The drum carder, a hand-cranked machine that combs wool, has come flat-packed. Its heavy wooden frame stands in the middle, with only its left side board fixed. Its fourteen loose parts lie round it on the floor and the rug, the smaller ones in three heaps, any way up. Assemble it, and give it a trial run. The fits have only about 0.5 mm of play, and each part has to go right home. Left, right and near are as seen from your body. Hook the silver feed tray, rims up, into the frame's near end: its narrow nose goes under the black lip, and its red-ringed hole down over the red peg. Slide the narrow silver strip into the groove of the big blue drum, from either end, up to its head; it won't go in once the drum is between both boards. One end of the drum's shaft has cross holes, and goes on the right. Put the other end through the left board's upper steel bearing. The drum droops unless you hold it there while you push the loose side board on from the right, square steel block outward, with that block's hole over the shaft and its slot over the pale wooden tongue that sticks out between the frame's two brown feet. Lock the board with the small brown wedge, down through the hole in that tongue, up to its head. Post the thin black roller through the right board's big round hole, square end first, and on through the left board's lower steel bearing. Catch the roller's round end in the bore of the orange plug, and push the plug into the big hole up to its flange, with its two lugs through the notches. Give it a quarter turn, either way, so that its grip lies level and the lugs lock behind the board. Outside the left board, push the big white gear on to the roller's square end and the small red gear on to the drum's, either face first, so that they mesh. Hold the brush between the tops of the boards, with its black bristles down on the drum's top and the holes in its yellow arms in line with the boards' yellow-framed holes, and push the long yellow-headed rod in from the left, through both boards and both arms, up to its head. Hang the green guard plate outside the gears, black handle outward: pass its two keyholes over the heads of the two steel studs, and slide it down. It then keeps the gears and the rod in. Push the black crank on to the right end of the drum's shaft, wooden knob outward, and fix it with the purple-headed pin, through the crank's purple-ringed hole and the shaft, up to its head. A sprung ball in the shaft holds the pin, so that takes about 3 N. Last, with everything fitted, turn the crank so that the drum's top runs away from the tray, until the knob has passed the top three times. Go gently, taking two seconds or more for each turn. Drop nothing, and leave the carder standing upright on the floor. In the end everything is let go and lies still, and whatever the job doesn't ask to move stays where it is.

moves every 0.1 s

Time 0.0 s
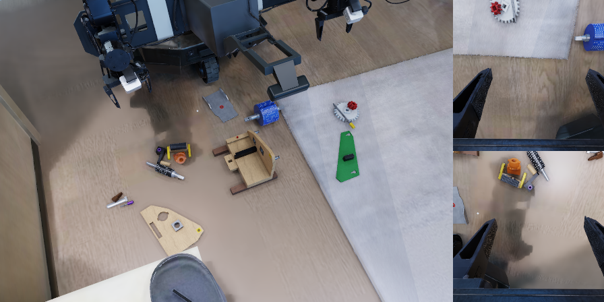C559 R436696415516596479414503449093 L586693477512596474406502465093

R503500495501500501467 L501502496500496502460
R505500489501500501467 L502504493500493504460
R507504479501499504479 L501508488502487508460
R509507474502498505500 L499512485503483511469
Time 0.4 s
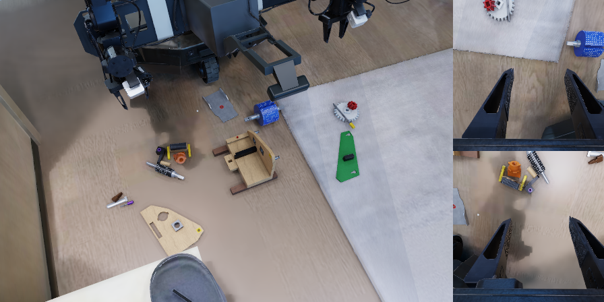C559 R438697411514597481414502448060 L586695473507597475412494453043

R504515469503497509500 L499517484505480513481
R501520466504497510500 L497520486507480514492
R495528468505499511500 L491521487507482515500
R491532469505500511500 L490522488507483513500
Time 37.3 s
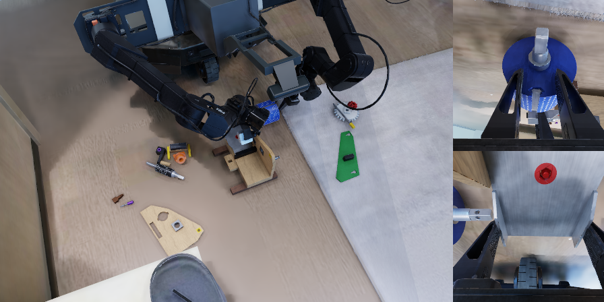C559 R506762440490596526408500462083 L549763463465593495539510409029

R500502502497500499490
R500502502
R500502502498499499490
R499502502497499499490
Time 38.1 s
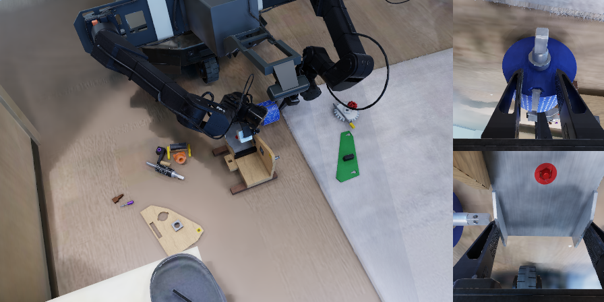C559 R506763440492598519408500461083 L549763463465593495539510409029

R500500500
hold
hold
R500500500500500500514 L504492500500500500540
R500500500500500500509 L508485501500500500540
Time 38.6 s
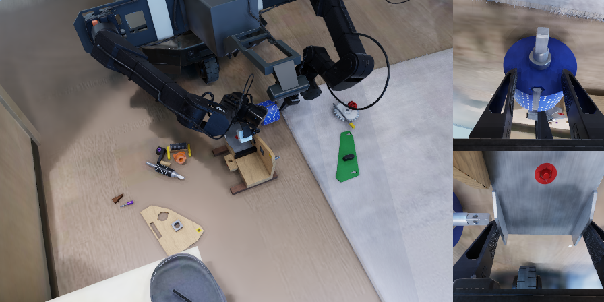C559 R506763440492598519408500461088 L549762463465593495539510409051

R500500500500500500507 L512477502500500500540
L514474503500500500531
R500491498 L504471502500502498519
R500483497 L493470502501505495507
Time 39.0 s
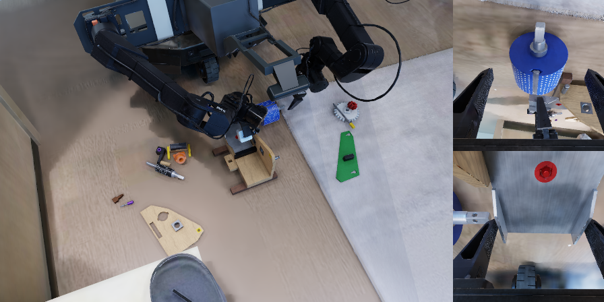C559 R506762440491598520408500460091 L553753464468595497538509408091

R501473492500499500500 L481471498500508492500
R500468487500498500500 L477474495498509489500
R492474472500489498500 L475493490497505487500
R483481459500481497500 L475512488498499486500
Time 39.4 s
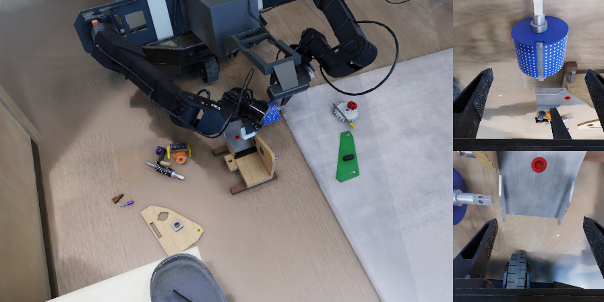C559 R505752433491598520414503449091 L546747462486599497532502405091

R475492448499477498500 L478525490499495488500
R471499444499475498500 L480527492499493491500
R470507444499475499500 L487519496499494493500
R470510444498476499500 L489511497499496495500
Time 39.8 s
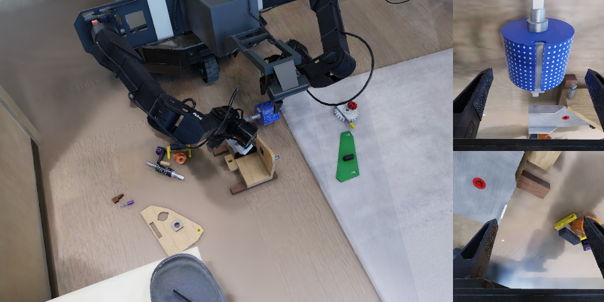C559 R495753413488598515440505420091 L541756460500600496539497408091

R471514444498476499500 L494504498
R472515443498476498500 L496501498
R473516443497475498500
R472516444496475499500
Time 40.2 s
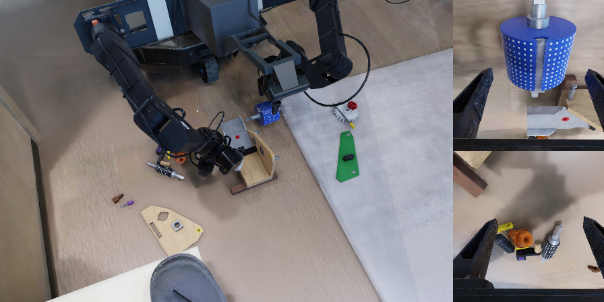C559 R485759393487599510476507403091 L540756459501600496540496408091

R473515444496475499500
R473514444496474499500
R472510444496473500500
R470507445496472500500
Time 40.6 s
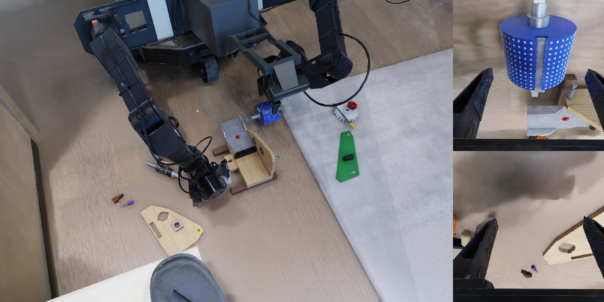C559 R475765373487599502517504402091 L539756459501600496540496408091

R471501447496473501500
R471497449496474502500
R477493458496478501500
R480491465496483502500
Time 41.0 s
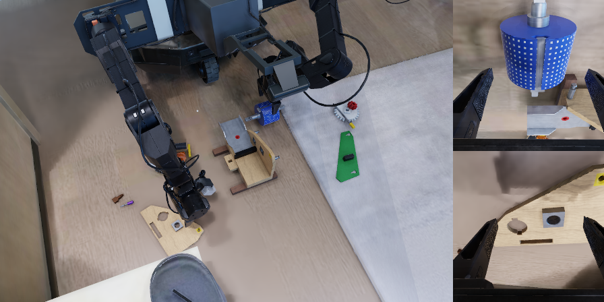C559 R465765357487599494551501414091 L539756459501600496540496408091

R487491476497488502500
R491492482497492501500
R495495491499496500500
R497497496
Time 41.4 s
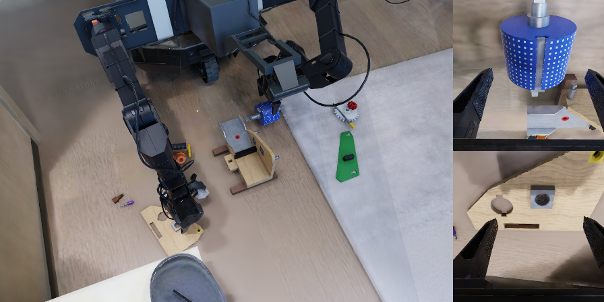C559 R462763351487599490560500420091 L539756459501600496540496408091

R500498498
R500498498
R500498498
hold
hold
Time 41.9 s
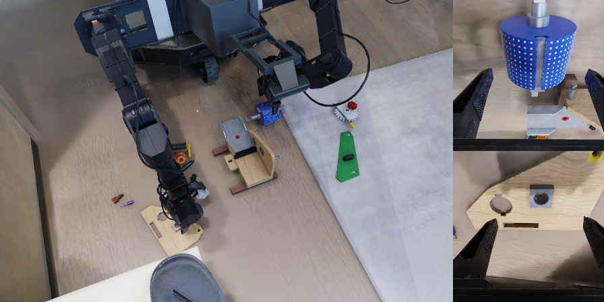C559 R462763351487599490560500420091 L539756459501600496540496408091

hold
hold
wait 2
R499508499499501501460 L501507499502500500500
R499516499499501502460 L502513498504499501500
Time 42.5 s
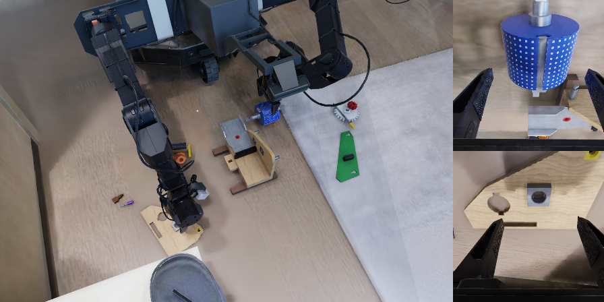C559 R463763350487599489560499420068 L539757460500600498540498408091

R498523499500501501464 L503519498504499501500
R497526501501501501484 L505522498503499500500
R497522500500501501494 L503521499
R498517500 L502519501
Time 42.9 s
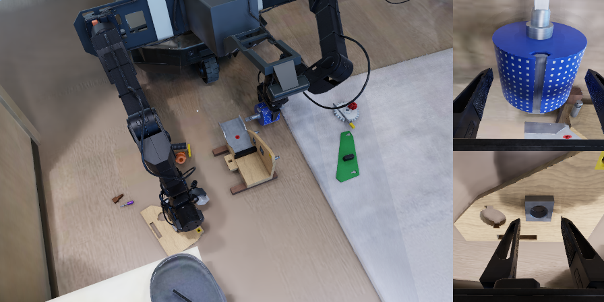C559 R462771349485598489559500419043 L539765459500600501541501409091

R498513500 L501514501
R498511499 L502511500
R499507500 L502506500
R499505501 L502503501
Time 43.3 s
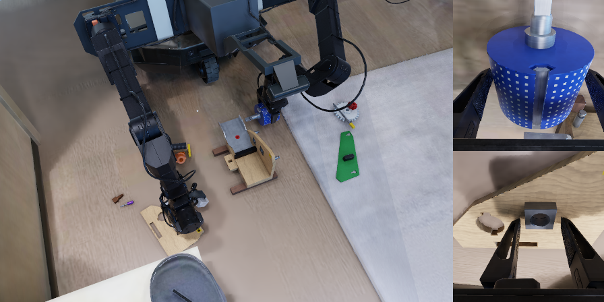C559 R461774349485598489559500419043 L540768459500600501541501409091

R500503501 L501501501
R500502501
R500502502
R500502502
R500502501
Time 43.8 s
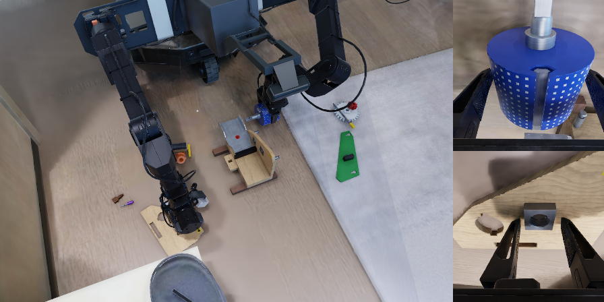C559 R461774349485598489559500419043 L540768459500600501541501409091

R500502501
hold
R500500500500500500474 L500500500500500500479
R500500500500500500474 L500500500500500500479
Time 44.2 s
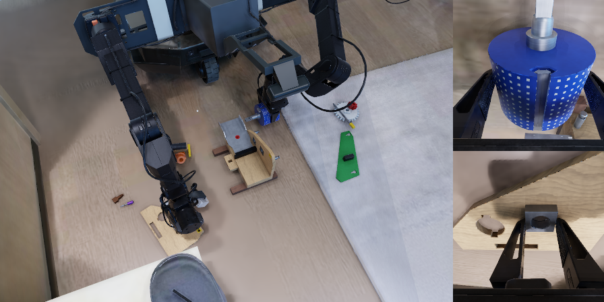C559 R461775349485598489559500419030 L540768459500600501541501409084

R500500500500500500485 L500500500500500500488
R500499500500500500488 L500500500500500500488
R500499500500500500488 L500500500500500500488
R500500500500500500488
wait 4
L500491500
L500482499
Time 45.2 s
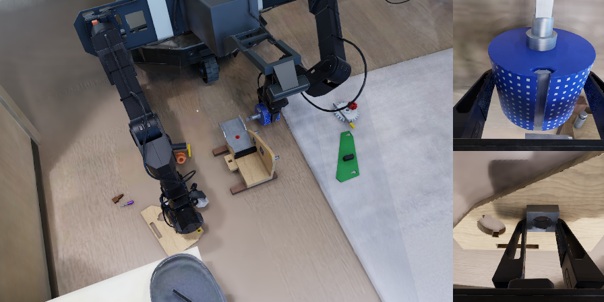C559 R461775349485598490559500419029 L540767459500600501541501409084

L504470502501504499490
L504461503502508499490
L507453503503518499490
L508447501503525499490
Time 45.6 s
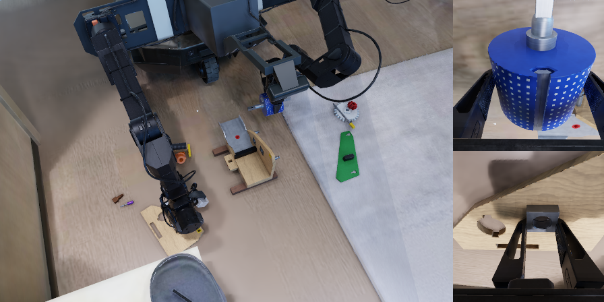C559 R461775349485598490559500419029 L543753460504600505525503403084

L494449482496518502490
L478454465491510507490
L465464453488500509490
L463471448487494509490
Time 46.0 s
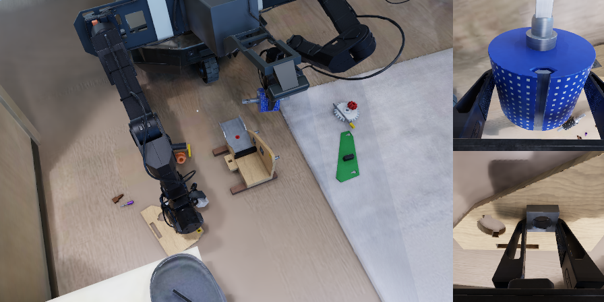C559 R461775349485598490559500419029 L536738448498600494513494401084

L460479447488490509490
L460483448490489508490
L461491447491489506490
L461496448492489505490
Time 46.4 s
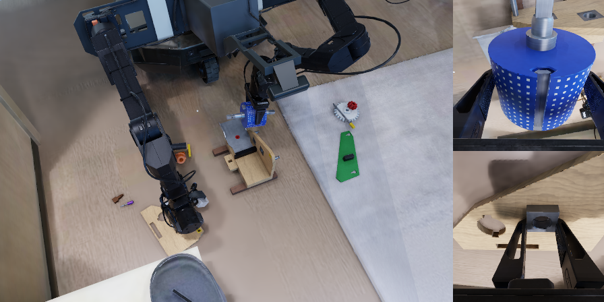C559 R461775349485598490559500419029 L522734428492598481527483405084

L467505451494489502490
L471511453495490500490
L477520457497492498490
L481527460498493496490
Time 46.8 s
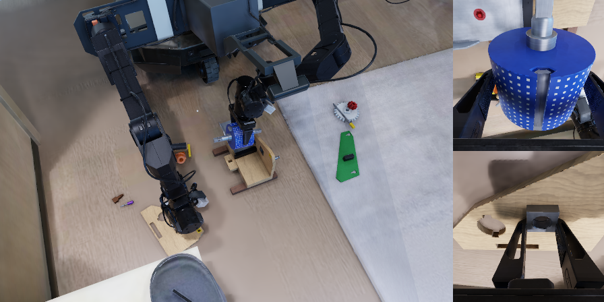C559 R461775349485598490559500419029 L512740412496597475537479410084

L489531467499495494490
L493532472499496494490
L497527479500498494490
L499521482500498495490
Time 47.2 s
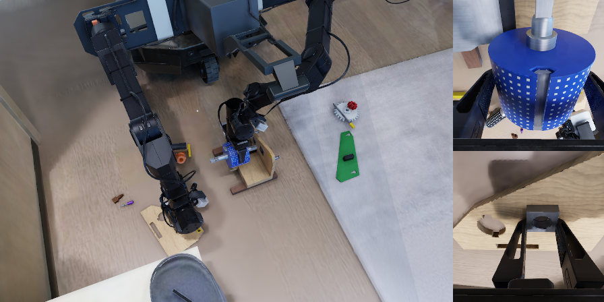C559 R461775349485598490559500419029 L510753404505597476537476410084

L499510485499498497490
L498503486
L498499492
L498496495
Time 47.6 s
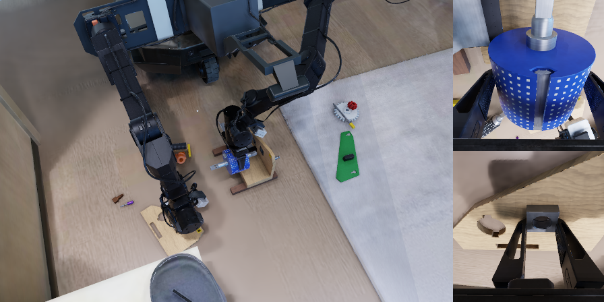C559 R461775349485598490559500419029 L510756400508597476538475411084

L499496497
L499496497
L499496497
L498496497
L498496497
L499496498
L499497499
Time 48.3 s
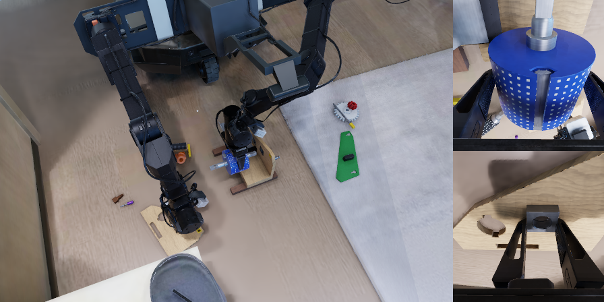C559 R461775349485598490559500419029 L509755400507597475538475411084

hold
hold
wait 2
L505500501
L510501502499499501490
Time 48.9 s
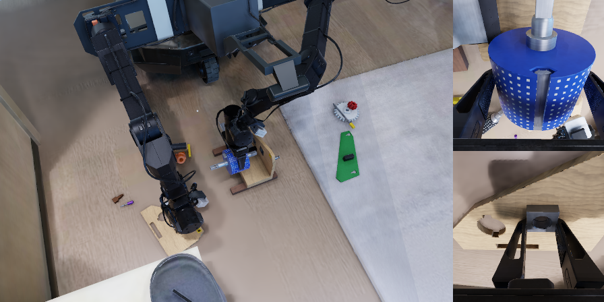C559 R461775349485598490559500419029 L510754400507597475539474411084

L511501502
L511502503500500500490
L506502503
L503502502
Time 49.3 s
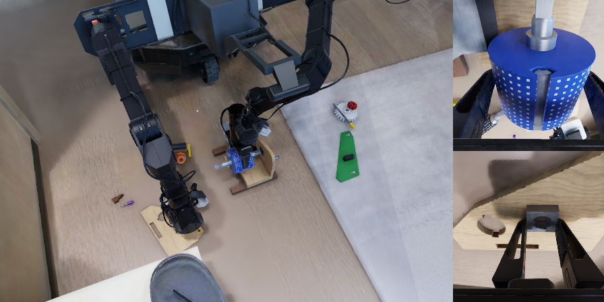C559 R461775349485598490559500419029 L513754400506596474539474412084

L502502501
L501502500
L501502500
L501502500
hold
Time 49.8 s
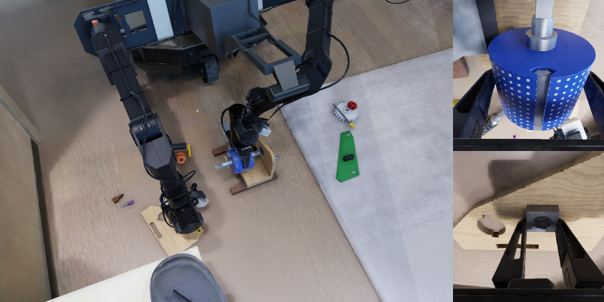C559 R461775349485598490559500419029 L513755401506596475539474412084

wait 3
L501501501
L503501502
L504501502
L504500502
L504500501
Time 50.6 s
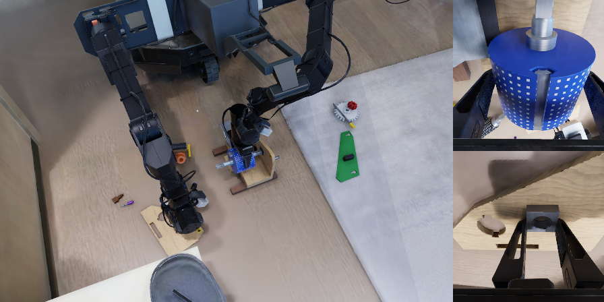C559 R461775349485598490559500419029 L514755401506597475539474412084

L504499501
L504499502
L505499502
L505500502
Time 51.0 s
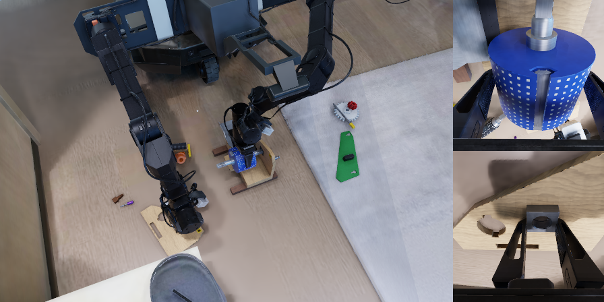C559 R461775349485598490559500419029 L515755402506596474539474412084

L505500501
L506501502
L507501502
L507501502
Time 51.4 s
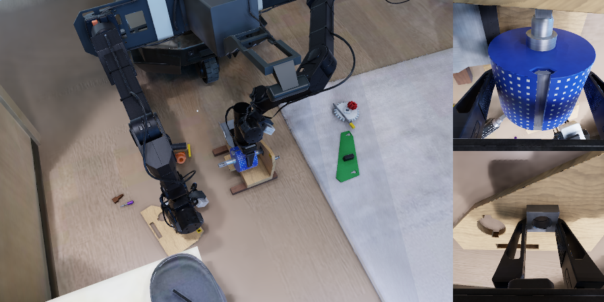C559 R461775349485598490559500419029 L516755402506597474539474412084

L506501502
L505501502
L505501502
L506501502
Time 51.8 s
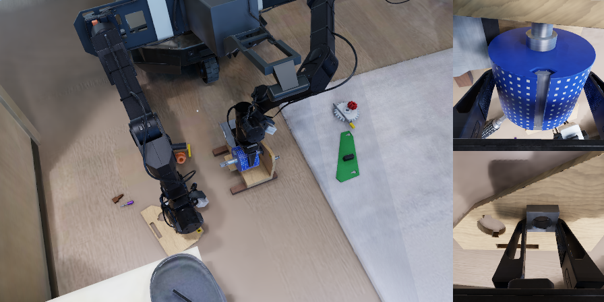C559 R461775349485598490559500419029 L518755403506596474539474412084

L506500502
L506500502
L505500502
L505500502
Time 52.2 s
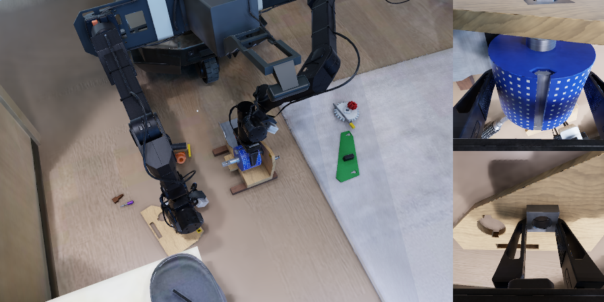C559 R461775349485598490559500419029 L519755404506596475539474412084

L505500502
L505500502
L505500502
L505500502
